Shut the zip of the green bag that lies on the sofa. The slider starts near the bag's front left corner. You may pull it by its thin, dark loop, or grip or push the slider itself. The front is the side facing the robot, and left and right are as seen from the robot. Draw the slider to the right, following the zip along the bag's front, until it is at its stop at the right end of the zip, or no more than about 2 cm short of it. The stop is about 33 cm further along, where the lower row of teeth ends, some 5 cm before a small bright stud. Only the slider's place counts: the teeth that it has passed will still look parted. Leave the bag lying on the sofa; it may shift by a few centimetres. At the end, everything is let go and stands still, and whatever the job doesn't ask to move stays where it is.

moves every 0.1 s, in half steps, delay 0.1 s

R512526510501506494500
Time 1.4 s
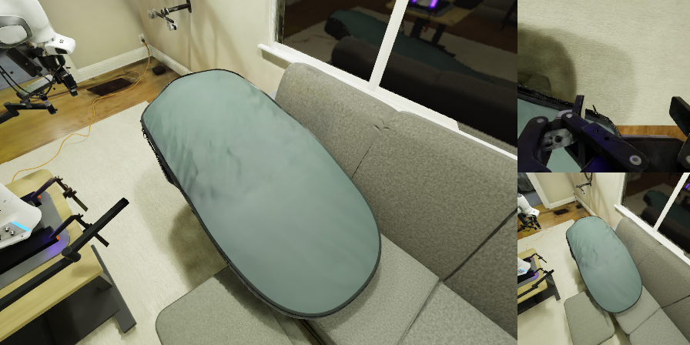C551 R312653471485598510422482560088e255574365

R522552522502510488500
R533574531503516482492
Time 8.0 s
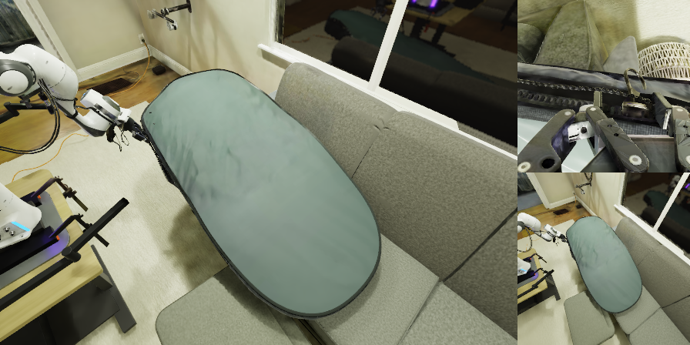C551 R350751506545588515456507589056e303606427

R554524419
R557526415
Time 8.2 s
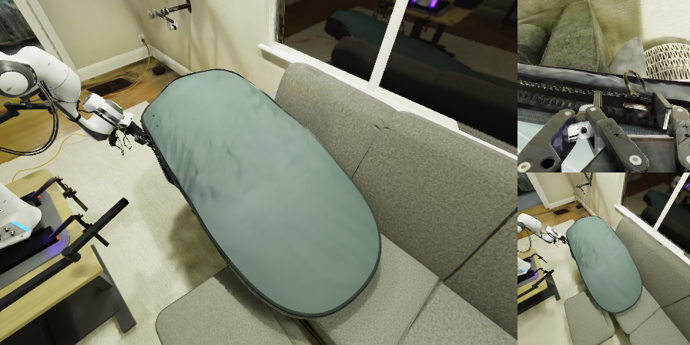C551 R353753502545588515456507589056e304607426

R559526413
R559526415
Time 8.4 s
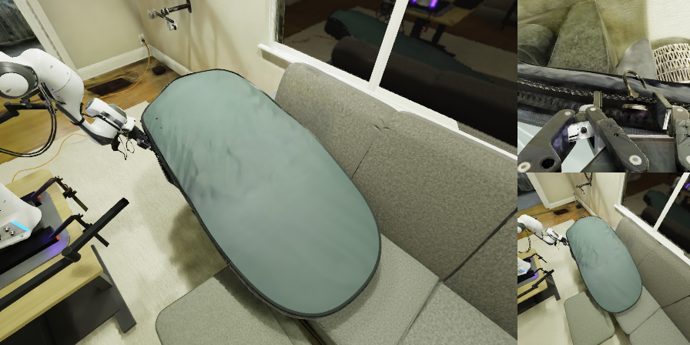C551 R357755497545588515456507589056e306607425

R561524416
R563524416
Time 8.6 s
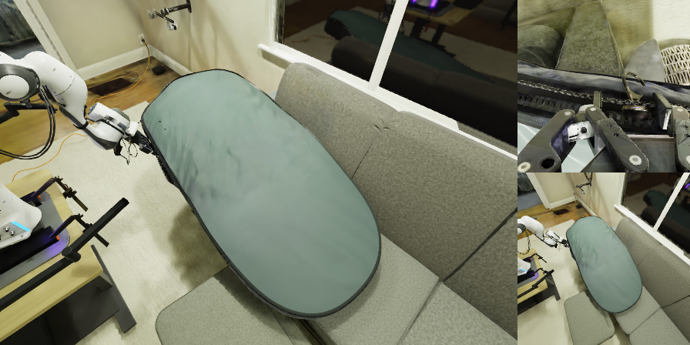C551 R361757491545588515455507589056e309608424

R564524418
R566524421
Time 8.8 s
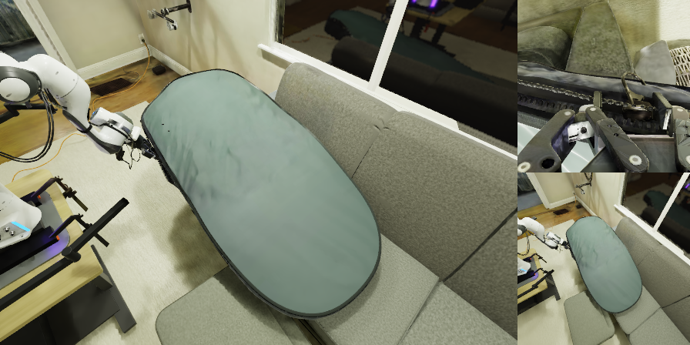C551 R365759485545588515456508589056e311609422

R567524423
R563520436
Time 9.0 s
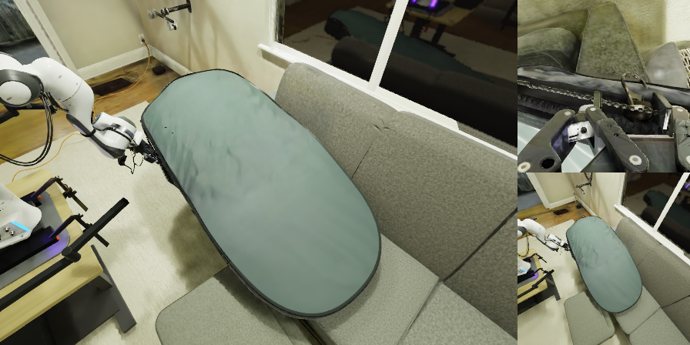C551 R369761479545588515456508589056e314610420

R561522436
R557522433
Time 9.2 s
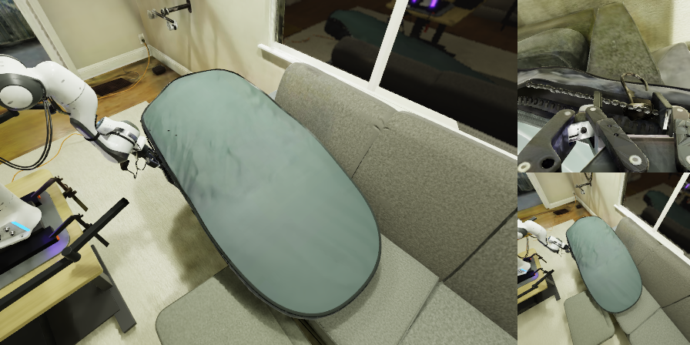C551 R373763473545588514456508589056e317611418

R541516453
R539516452
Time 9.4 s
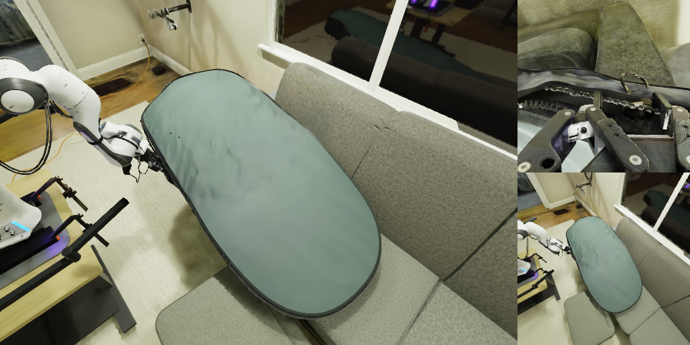C551 R377764468545588514456508589056e320612416

R537516454
R539516452
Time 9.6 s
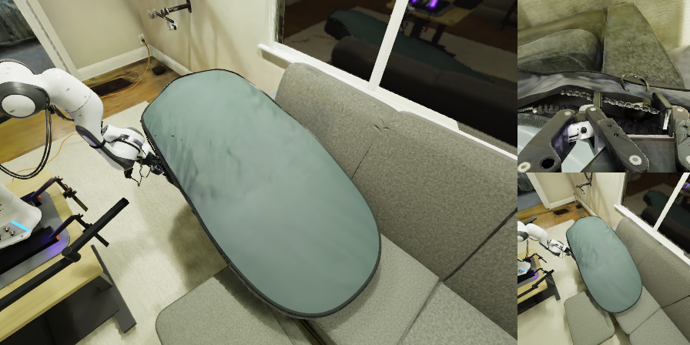C551 R379765464545588514456508589056e322613413

R544518447
R546516450
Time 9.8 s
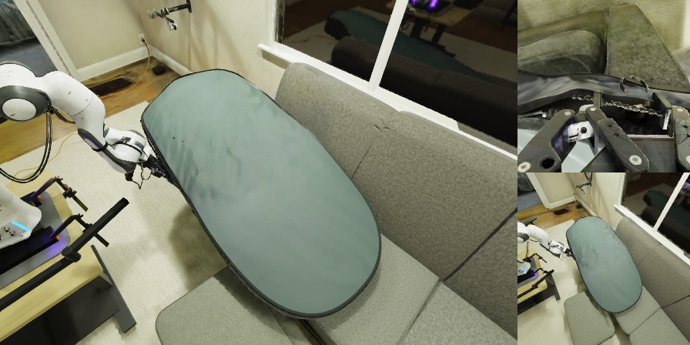C551 R380767461545588515456507589056e324614411

R545516454
R542512461
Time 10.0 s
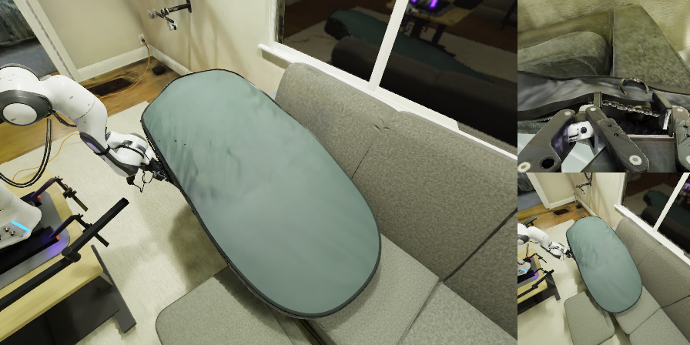C551 R383768457544588515456508589056e326615408

R536510468
R531508475
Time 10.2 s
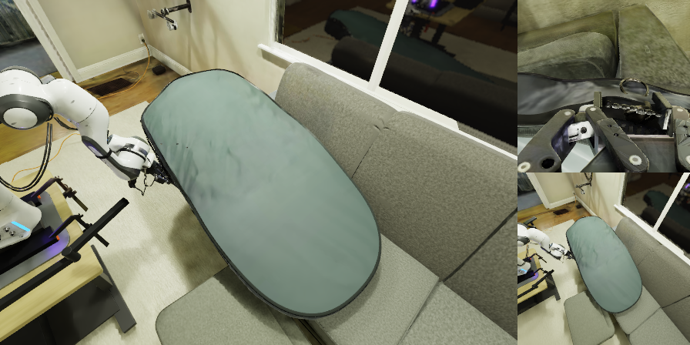C551 R386769453545588514456508589056e328616406

R528508479
R521504486
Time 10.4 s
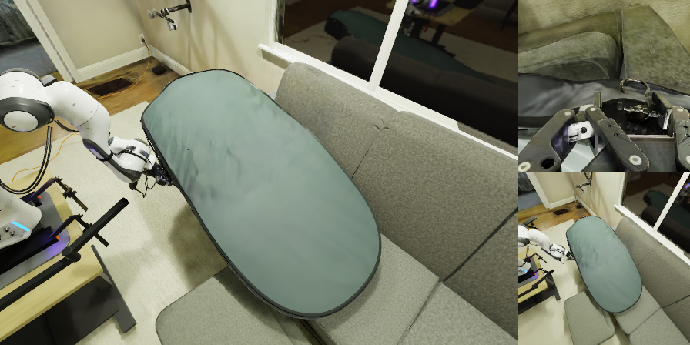C551 R387770452545588514456508590056e329616405

R514502488
R498496479502500500511
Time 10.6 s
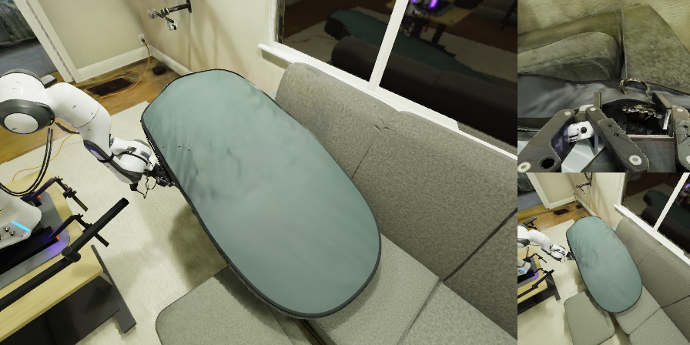C551 R387770451544588515456507589056e330617404

R483488472502502500511
R470464466502502500525
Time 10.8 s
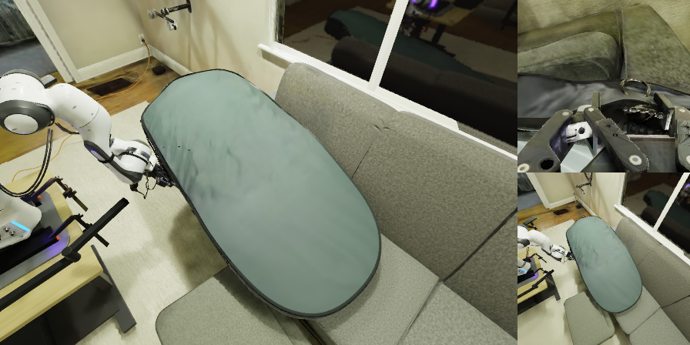C551 R387770451544588515455507589063e330617403

R455438467502502498517
R458414474500502498518
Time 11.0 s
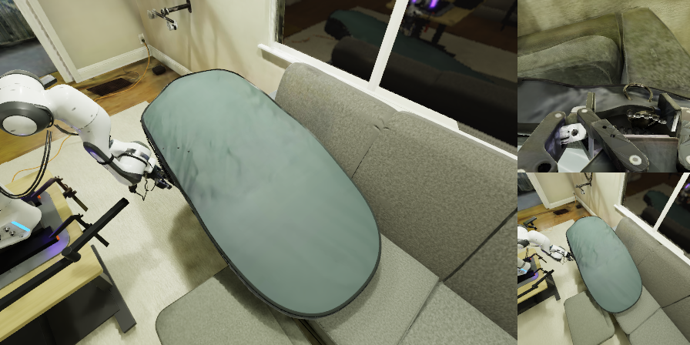C551 R385770448543589515456506589078e330615401

R465396479501502496509
R470388484
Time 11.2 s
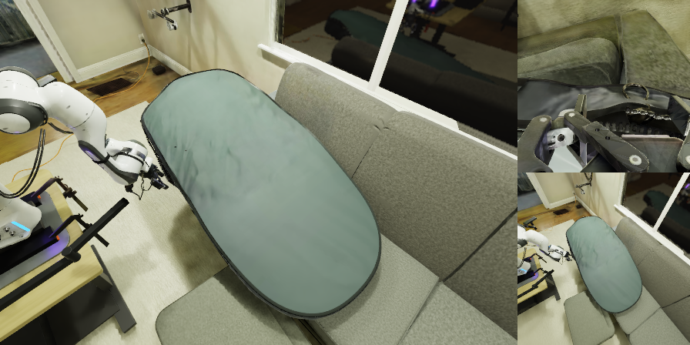C551 R383766448543589515455506589086e328612400

R468390486
R470418488
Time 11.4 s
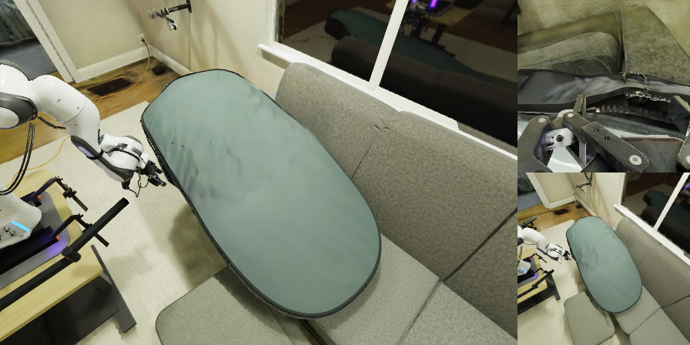C551 R383759447545588516456506590087e325606399

R474446487
R478470488
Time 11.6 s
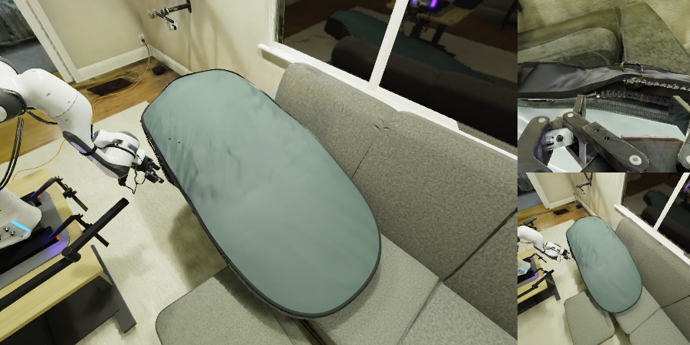C551 R382753447545588516457506590087e322602398

R480484488
R482488488
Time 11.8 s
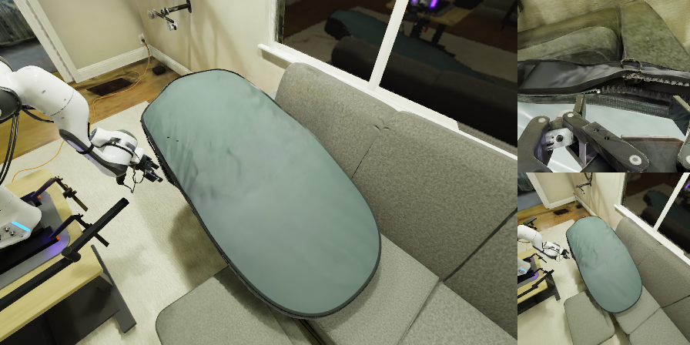C551 R381752447546587516457506590087e320601397

R485488491
R487488492
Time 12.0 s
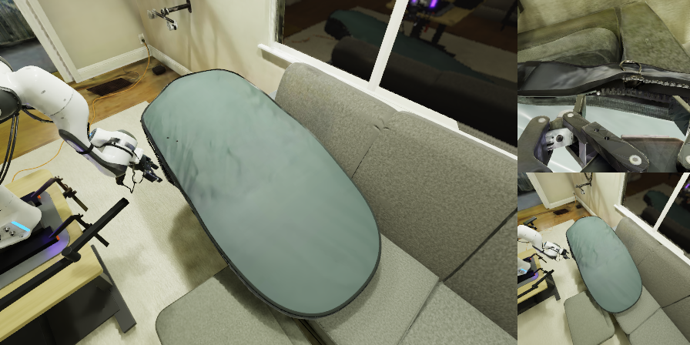C551 R381752447545588516457506590087e320601397

R489486492
R489486492
R489486492
R489486492
R489486492
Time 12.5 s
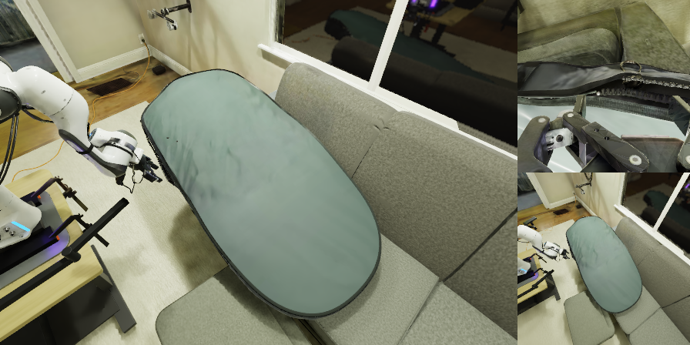C551 R381752447545588516457506590087e320601397

R489486494
R491488496
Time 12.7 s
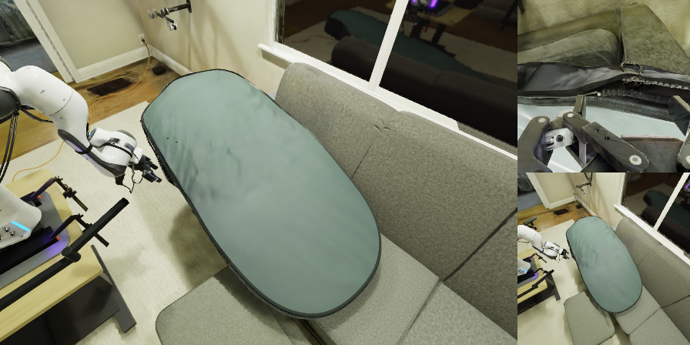C551 R380752446545588515457506590087e320600397

R494492497
R496496499
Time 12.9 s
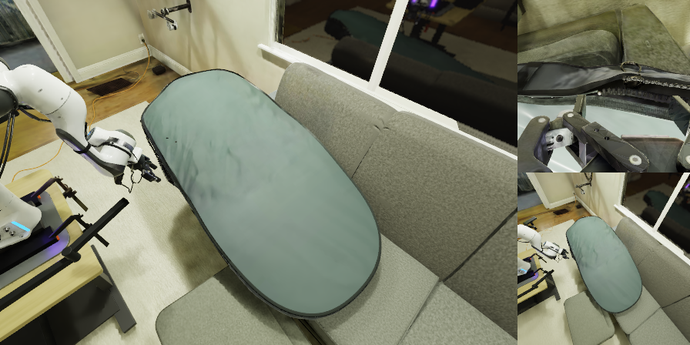C551 R380751446545588515457506590087e319599397

hold
hold
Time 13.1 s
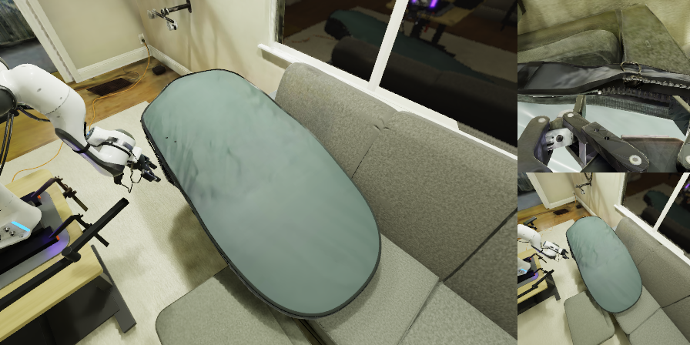C551 R380750446545588515457507590087e319599397

hold
hold
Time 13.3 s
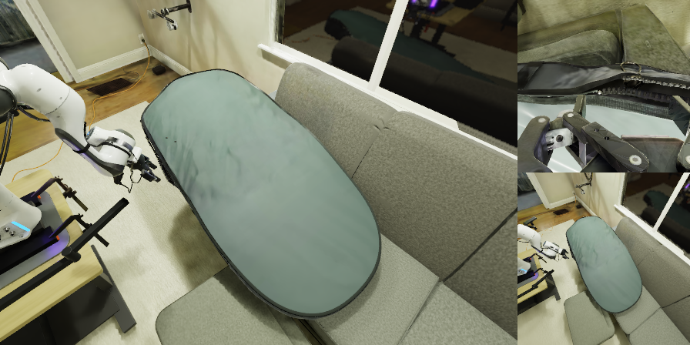C551 R379750446545588515457507590087e319599397

hold
hold
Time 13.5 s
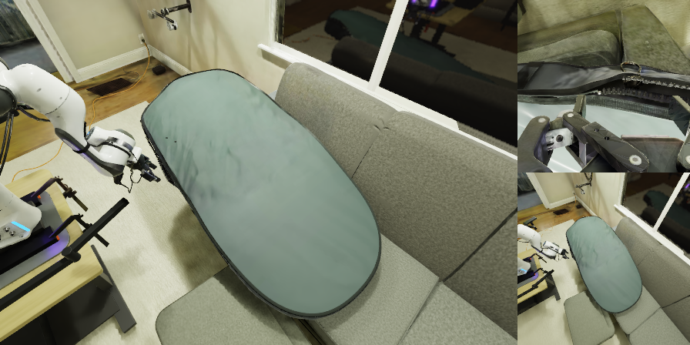C551 R379750446545588515456507590087e319599397

hold
hold
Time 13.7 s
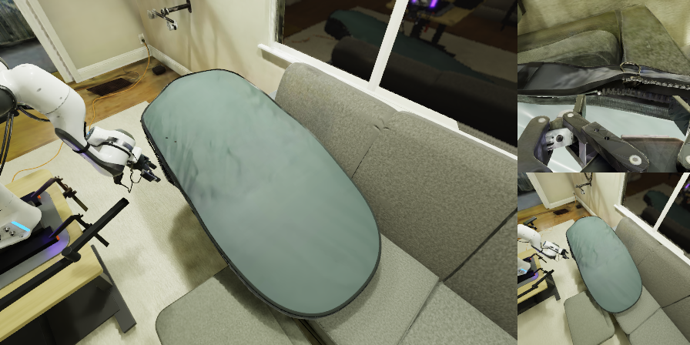C551 R379750446545588515456506590087e319599397

hold
hold
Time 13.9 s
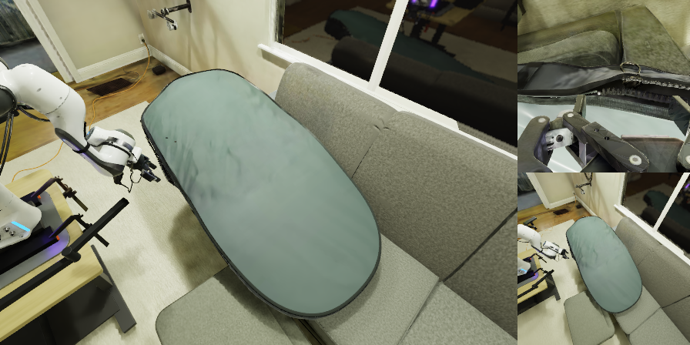C551 R379750446545588515456506590087e319599397

hold
hold
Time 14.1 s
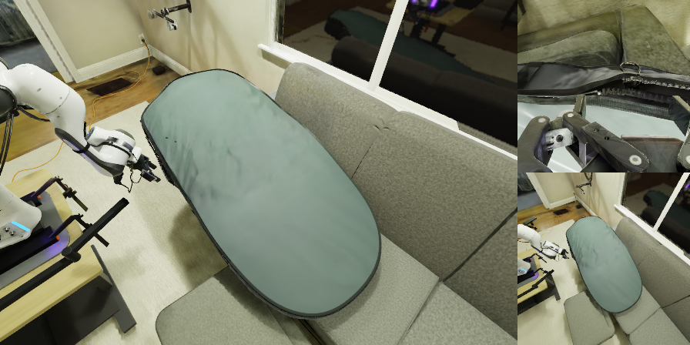C551 R379750446545588515456506590087e319599397

done
